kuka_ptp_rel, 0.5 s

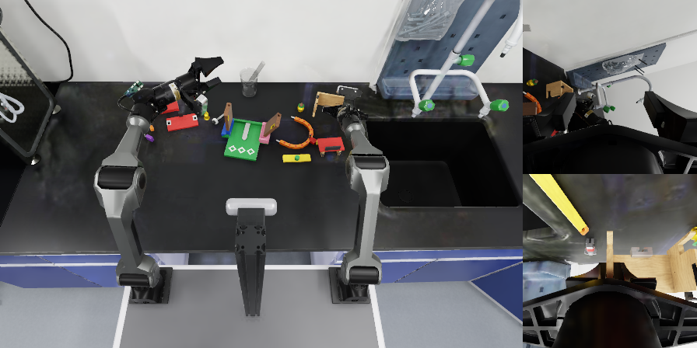R joints -2 136 -104 -27 16 34, 626 -352 95, 74 -17 -65, 23 97 0, 8. L joints -2 116 -101 84 -54 27, 532 96 370, 56 -83 -2, -22 -18 96, 86. Camera -199 -12 1038, 50 -2 -87, -1 -100 2

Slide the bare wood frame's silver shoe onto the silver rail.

R: PTP_REL {A1 9.20, A2 -10.23, A3 5.66, A4 -4.69, A5 8.78, A6 12.37}
R: GRIP(0.0)
